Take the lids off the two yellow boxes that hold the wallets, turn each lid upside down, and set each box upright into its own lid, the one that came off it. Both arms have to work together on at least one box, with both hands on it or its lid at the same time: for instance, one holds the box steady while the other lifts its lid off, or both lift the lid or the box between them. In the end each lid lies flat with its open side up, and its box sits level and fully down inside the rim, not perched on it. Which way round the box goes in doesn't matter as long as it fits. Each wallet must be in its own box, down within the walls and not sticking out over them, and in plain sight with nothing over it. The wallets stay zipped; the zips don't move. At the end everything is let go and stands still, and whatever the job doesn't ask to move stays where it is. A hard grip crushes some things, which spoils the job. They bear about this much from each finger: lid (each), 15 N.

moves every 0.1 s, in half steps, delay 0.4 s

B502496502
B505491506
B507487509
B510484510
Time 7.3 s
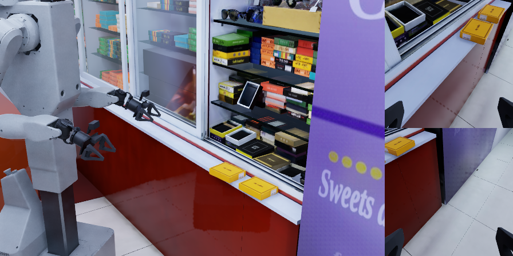C520 R417670647588537470466502406089e269658704 L454671762587539468466498406089e302658808 E500547

B511483511
B511483511
B511483511
B511483512
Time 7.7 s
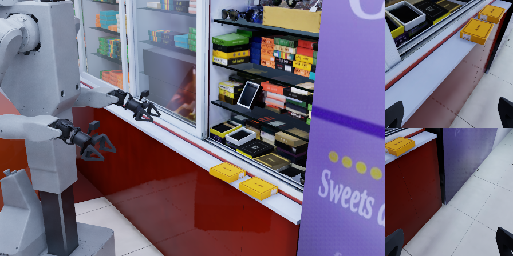C520 R418670646588537470467502406089e270658702 L454671762587539469467498406089e302658806 E500547

B511483511
B511482511
B511482511
B511482511
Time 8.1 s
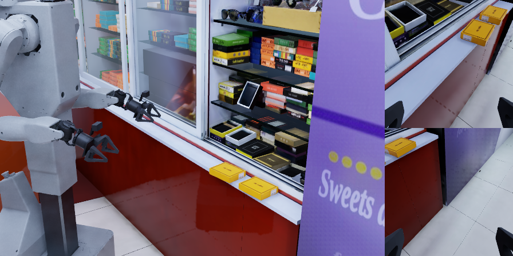C520 R421670643589537472469502405089e272658696 L455671760588539471470498405089e302658801 E500547

B511482511
B511483511
B511483511
B511483512
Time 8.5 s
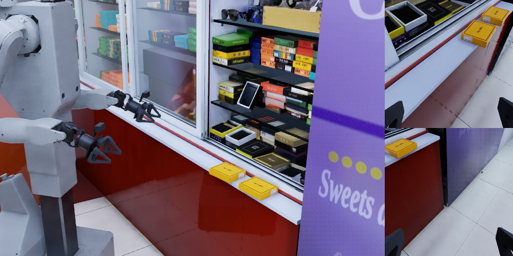C520 R425670641589537475472502404089e274658690 L456671758588539473472498404089e301658795 E500547

B511483511
B511483511
B511482511
B511482511
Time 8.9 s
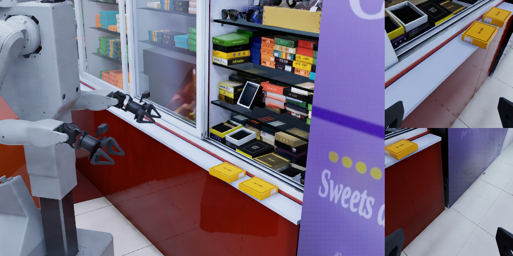C520 R428670638590537477474502403089e276658684 L456671756589539475474498403089e301658790 E500547

B511482512
B511482512
B511483511
B511483511
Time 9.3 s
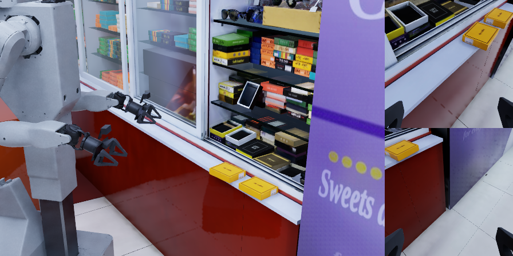C520 R432670635590537479476502403089e279658677 L457671754589539477476498403089e301658784 E500547

B511483511
B511483511
B511482511
B511482511
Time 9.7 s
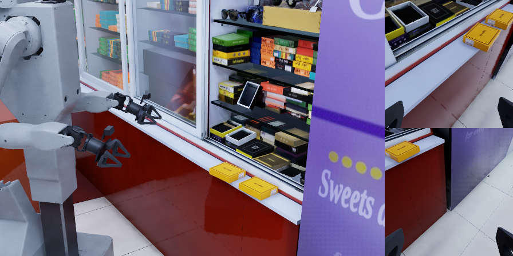C520 R436670633591537481479502402089e281658671 L458671752590539480479498402089e301658778 E500547

B511482511
B511483511
B511483511
B511483511
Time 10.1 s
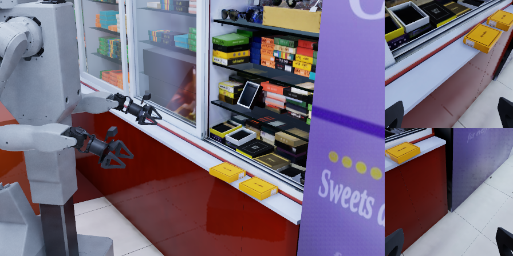C520 R439670631591537483481502402089e284658665 L459671750590539482481498402089e301658773 E500547

B511483511
B511482511
B511482512
B511482512
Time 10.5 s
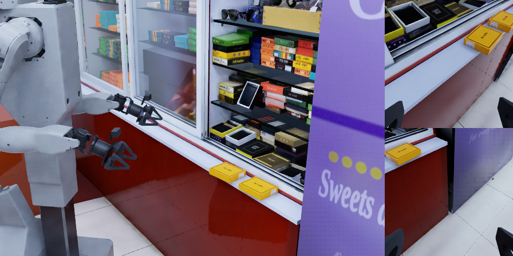C520 R443670628592537485483502401089e287658659 L460671749591539484483498401089e302658767 E500547

B511482511
B511483511
B511483511
B511483511
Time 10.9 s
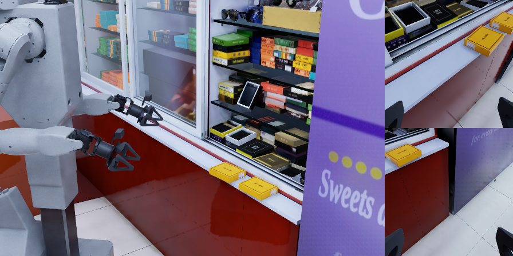C520 R447670626592537488486502401089e290658653 L461671747591539486486498401089e302658762 E500547

B511482511
B511482511
B511482511
B510482511
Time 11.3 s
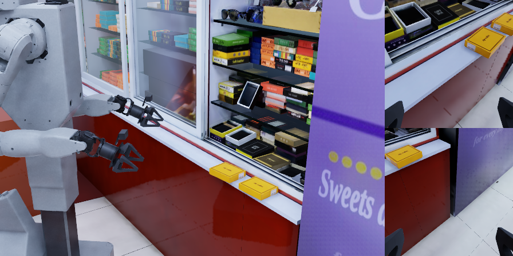C520 R451670624592537490488502401089e294658648 L462671745592539488488498401089e303658756 E500547

B510483511
B510483511
B511483511
B511482511
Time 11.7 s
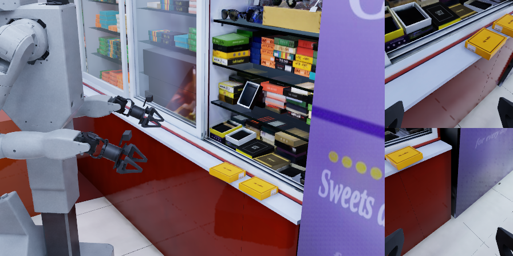C520 R455670622593537492490502400089e297658642 L463671743592539490490498400089e304658751 E500547

B511482511
B511482511
B511482511
B511482512
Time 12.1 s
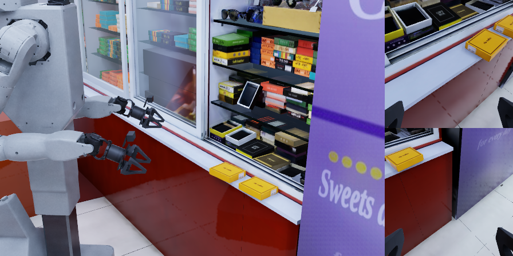C520 R458670620593537494493502400089e300658636 L464671742592539493493498400089e305658745 E500547

B511482511
B511482511
B510483512
B510483511
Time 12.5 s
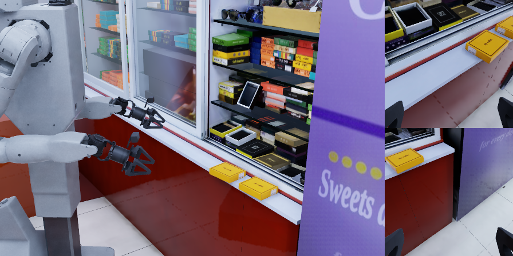C520 R462670618593537496495502400089e304658631 L465671740592539495495498400089e306658740 E500547

B510483511
B511482511
B511482511
B511482512
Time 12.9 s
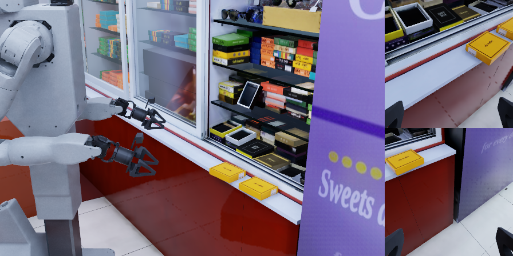C520 R467670617593537499498502400089e308658625 L466671738592539497498498400089e307658734 E500547

B511482512
B511482511
B511482511
B510482511
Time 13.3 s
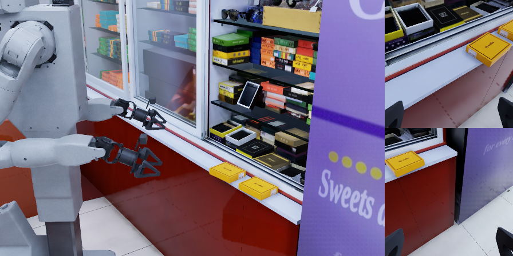C520 R470670615593537501500502400089e312658620 L467671736592539499500498400089e308658729 E500547

B510482511
B510483511
B511483511
B511483511
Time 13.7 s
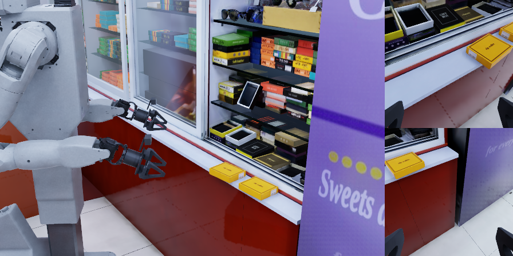C520 R475670614593537503502502400089e316658615 L468671735592539501502498400089e310658724 E500547

B511482511
B511482511
B510482512
B510482512
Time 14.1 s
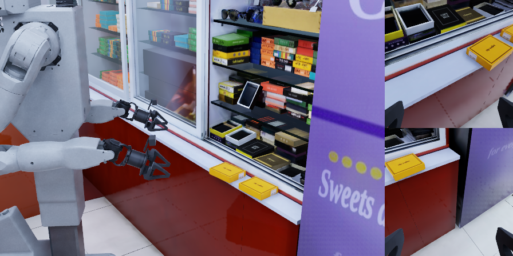C520 R479670612593537505505502400089e320658610 L469671733592539504505498400089e311658718 E500547

B510482511
B510482511
B511482511
B511482511
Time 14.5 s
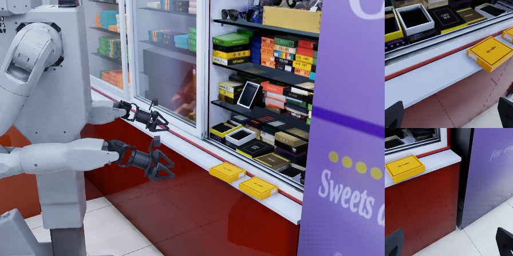C520 R483670611593537507507502400089e324658605 L471671732592539506507498400089e313658713 E500547

B511482511
B511482511
B510482511
B510483511
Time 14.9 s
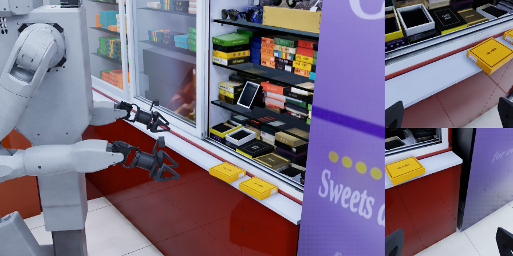C520 R487670610592537510509502400089e328658600 L472671730592539508509498400089e315658708 E500547

B510483511
B510483511
B511482511
B511482512
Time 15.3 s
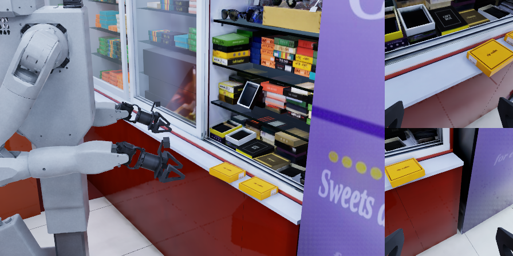C520 R491670609592537512512502401089e333658595 L473671729592539510512498401089e317658703 E500547

B511482511
B510482511
B510482512
B510482511
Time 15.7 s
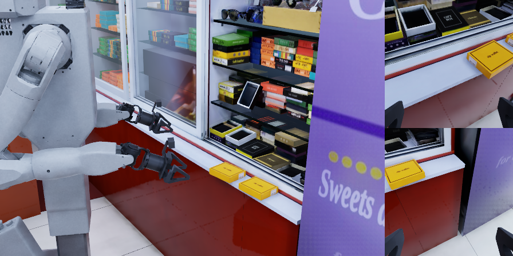C520 R495670608592537514514502401089e337658590 L475671727591539512514498401089e319658698 E500547

B510482511
B511482511
B511482511
B511482512
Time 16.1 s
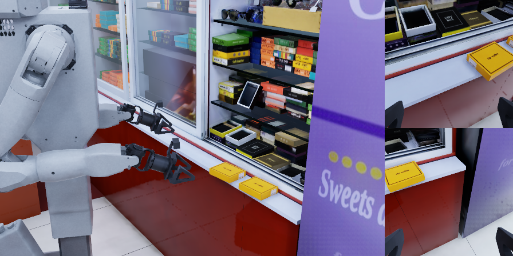C520 R500670607592537516516502401089e342658586 L476671726591539514516498401089e321658692 E500547

B510482511
B510482511
B510482511
B510482511
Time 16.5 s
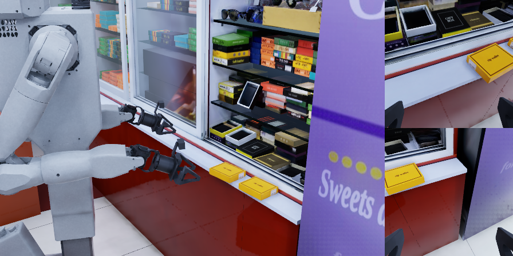C520 R504670606591537518519502402089e347658581 L478671725591539517519498402089e323658687 E500547

B510482511
B510482511
B510482511
B510482511
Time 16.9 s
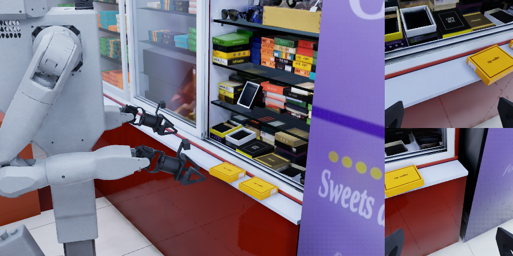C520 R508670606591537520521502402089e352658577 L479671723590539519521498402089e326658682 E500547

B511482512
B511483511
B511483511
B510482511
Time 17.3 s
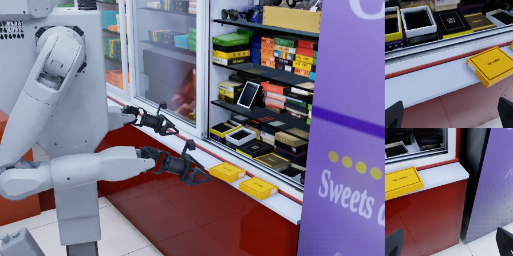C520 R512670605590537523523502403089e357658572 L481671722590539521523498403089e328658677 E500547

B510482511
B510482511
B510482511
B510482511
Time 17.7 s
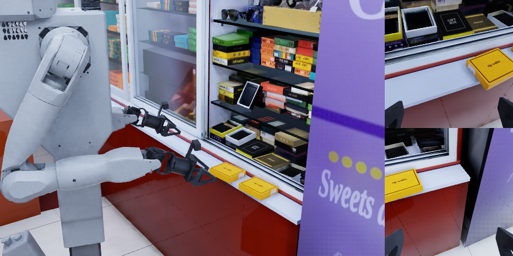C520 R517670605590537525526502403089e362658568 L482671721589539523526498403089e331658673 E500547

B510482511
B510482512
B510482512
B510482511
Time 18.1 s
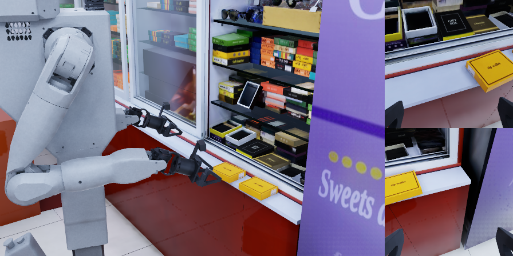C520 R521670604589537527528502404089e367658564 L484671720589539525528498404089e334658668 E500547

B510482511
B510482511
B510482511
B510482511
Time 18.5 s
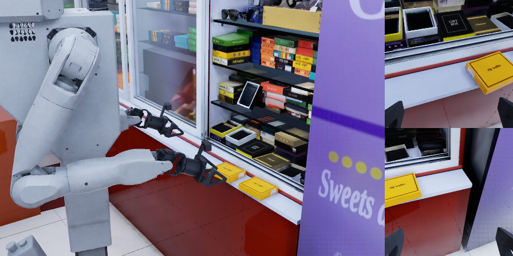C520 R525670604588537529530502405089e373658560 L485671718588539527530498405089e336658663 E500547

B510482511
B510482511
B510482511
B510482511
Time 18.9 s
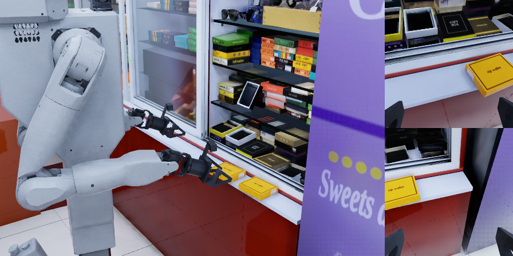C520 R530670604588537531533502405089e378658557 L487671717587539529533498405089e339658658 E500547

B510482511
B510482511
B510483511
B510482511
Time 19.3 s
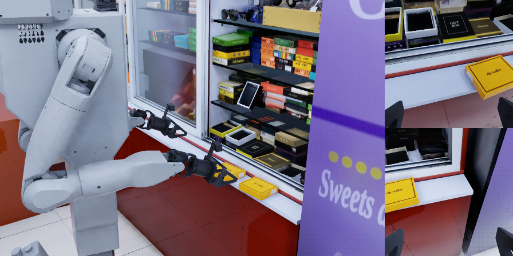C520 R534670604587537533535502406089e384658553 L488671716587539531535498406089e342658654 E500547

B510482511
B510482512
B510482512
B510482512
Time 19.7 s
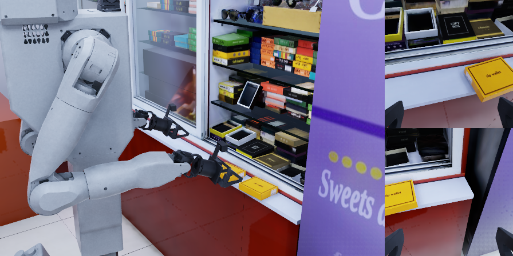C520 R538670604586537535537502407089e389658549 L490671715586539533537498407089e346658649 E500547

B510482511
B510482511
B510482511
B507487508
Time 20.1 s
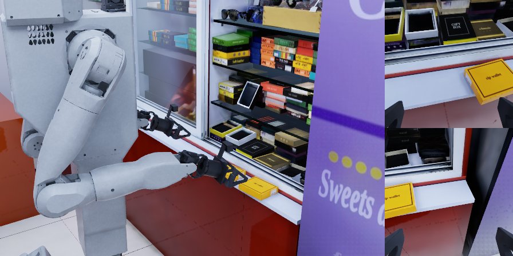C520 R543670604585537537539502408089e395658546 L492671714585539535539498408089e349658645 E500547

B505491504
B502495502
hold
hold
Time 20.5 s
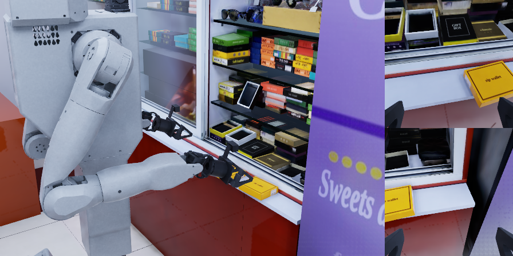C520 R547670604584537539541502409089e400658543 L494671713584539537541498409089e352658641 E500547

hold
R499504511499498502460 L503504499497500501460
R498508521500494504460 L507508499496500503460
R499514542498488508460 L515514496493500505460
R498520562498482513460 L521520495490500506460
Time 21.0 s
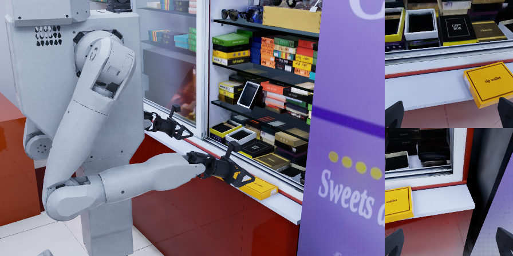C520 R548670604584537540542502409089e402658542 L494671713584539538542498409089e353658640 E500547

R498520571498480513461e550516494 L526522493488500505462e523512516
R501518570497482510478e550516498 L526522493489500504478e521512520
R501518561498486508500 L522520495491502504500
R501520561498488508500 L521520497493500505500
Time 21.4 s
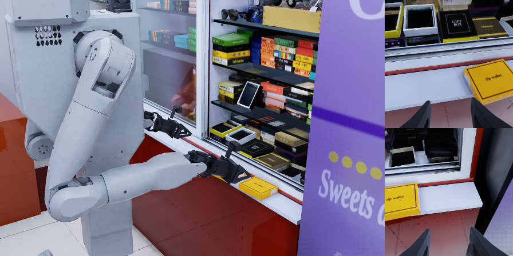C520 R547673610580541544547504412030e405659542 L495673713583542537542497409030e355659640 E500547

R497522568497486510500 L524522496491500504500
R497522574497486510500 L525522495491500504500
R505512549500492504500 L519516494493500501500e512506517
R505512543500492504500 L519514494495500502500e510506521
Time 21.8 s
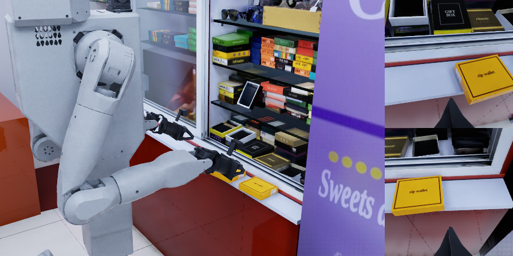C520 R547677623571547552556506417000e413662543 L500677711582547533542492409000e360661642 E500547

R497518552499490506500 L517518497496502504500
R497522559498490508500 L520522496494500504500
R497516568499488506500 L522518495492500503500
R500518567498488508500 L523522494491500504500e521508515
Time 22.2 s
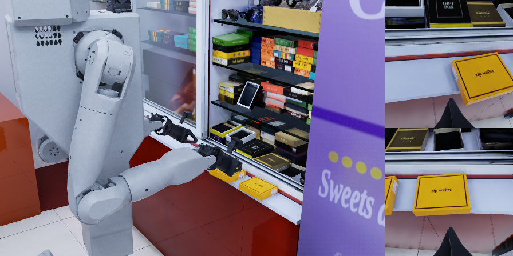C520 R546681636564552557562509422000e420664547 L504681710580551531542488410000e364662643 E500547

R499520569498488508500 L525522495491500504500e521508520
R500520572498488508500 L527522495493502505500
R501512552499490506500e541506516 L519516498
R501514552499490506500e547504514 L520516496494500504500
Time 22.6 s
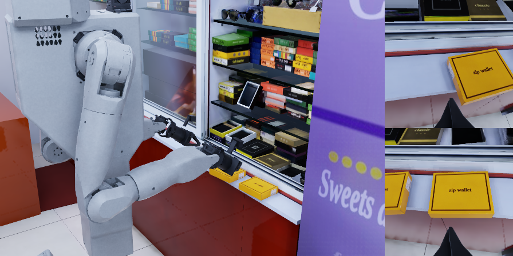C520 R545685647556556561567512427000e426666552 L507685709579555529542486411000e367664645 E500547

R500520554498488508500 L519518494491500504500
R505520554497488510500 L520522492489500504500e518506518
R503508539499492506500 L516510495493500501500e508504524
R502504532500492504500 L512510499496502503500
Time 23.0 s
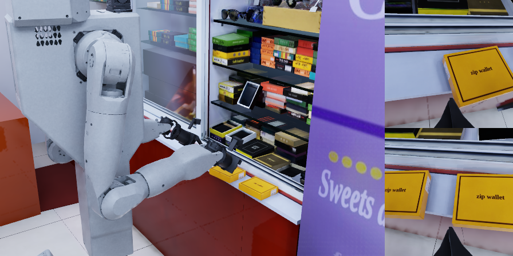C520 R543689660547559565573516433000e433667557 L511689709577558526542484411000e372665648 E500547

R497510532499490506500 L509510504496500503500
R496514531498490508500 L511510501495500502500
R504504524500494504500 L510506498496500503500
R503502517501496503500 L508506497496500503500e503502521
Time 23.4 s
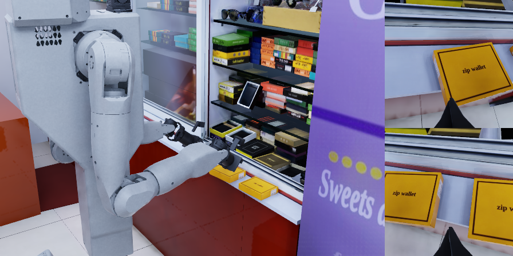C520 R544692668540562567576518438000e441668561 L515692706576561522542479412000e375666650 E500547

R500504513500496504500e524500496 L505504498e498502526
R497506514500496504500e525498495 L504504500497500501500
R503506513497494501500 L504506502
R505506512497496501500 L507506499497500501500e504502515
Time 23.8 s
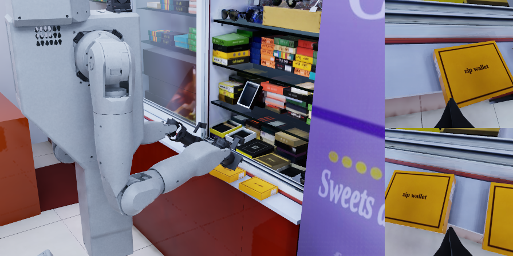C520 R543694674534564569579521442000e445667563 L516694707574564521543478412000e376666651 E500547

R504504509 L505504498e501502521
R502500505
hold
hold
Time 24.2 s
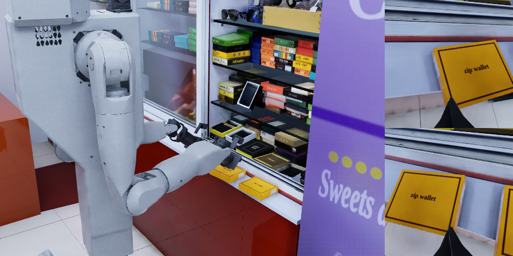C520 R542695678530565570580523445000e449667563 L517695707574565520543477413000e376666654 E500547

hold
R508510511498498504500 L509510509496498503500
R514516521497498505500 L518516518496498504500
R530526533494498508500 L530528533492498507500
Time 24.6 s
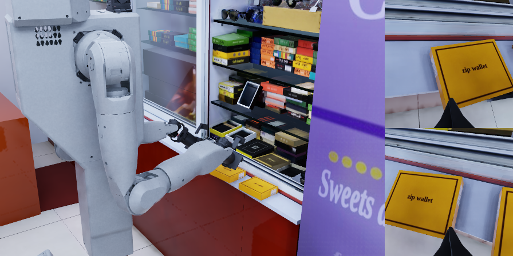C520 R543695678530565570580522445000e451667564 L517696706574565519543477413000e377666656 E500547

R536534545492496512500 L540536540490498511500e557506542
R532542543494496508500 L538544537491496509500e548504546
R530542533496498504500 L530542535496498504500
R514548516e530494508 L513546518
R499552506e518498496 L501552503
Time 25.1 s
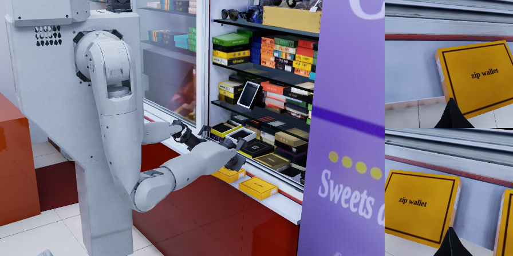C520 R546701681525570567580525445000e455666568 L521701710570569517545475414000e382667659 E500547

R496540500 L502538492
R497534496 L504526493e496498518
R489532499 L511512487e500498518
R481530502495502502500 L513504487
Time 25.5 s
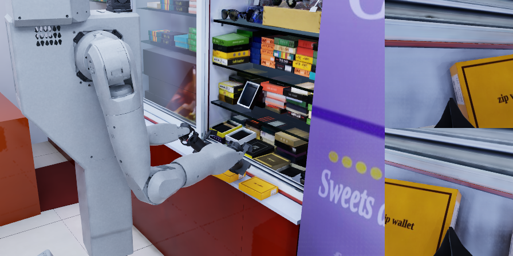C520 R550709688521571567580527446000e463664575 L526709716568572516548474416000e389667665 E500547

R477532502493500501500 L516496490
R471532504495498502500e497502492 L518496487
R471530499496498504500e502502487 L513496487
R474528494495498506500 L510494485e497500514
